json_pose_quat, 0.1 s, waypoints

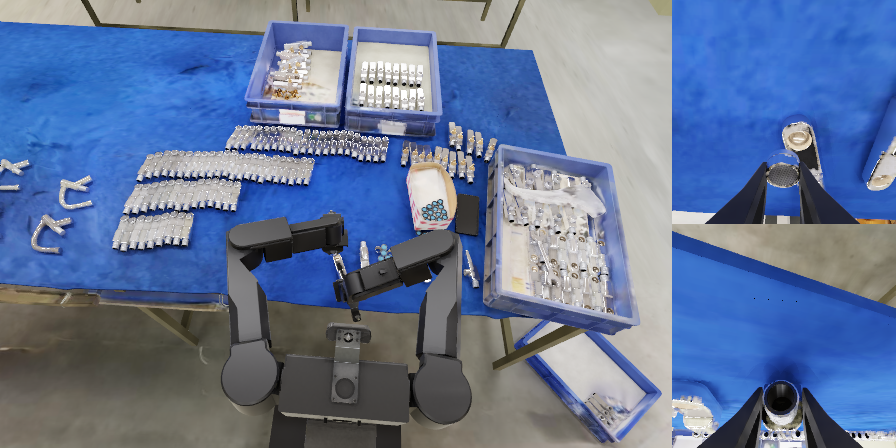R 368 6 20, 47 15 -87, -31 95 -1, 28. L 473 59 60, -9 -3 -100, 9 -100 2, 22. Camera -111 19 1220, 52 3 -86, 7 -100 1
{"right": {"position": [0.368, 0.006, 0.020], "rotation": [0.254, -0.154, 0.954, 0.038], "gripper": 0.028}, "left": {"position": [0.473, 0.059, 0.060], "rotation": [0.013, 0.998, 0.046, -0.048], "gripper": 0.022}}

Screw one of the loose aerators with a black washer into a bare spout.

{"right": {"position": [0.368, 0.007, 0.020], "rotation": [0.254, -0.154, 0.954, 0.043], "gripper": 0.017}, "left": {"position": [0.473, 0.059, 0.059], "rotation": [0.015, 0.998, 0.047, -0.047], "gripper": 0.012}}
